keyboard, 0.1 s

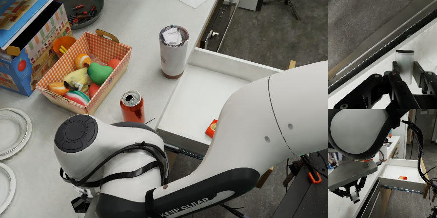R -137 783 257, 0 100 0, -86 0 -51, 27. Camera 1041, 0 83 56, 100 0 0

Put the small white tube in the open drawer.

> d8 r1 w7 x15
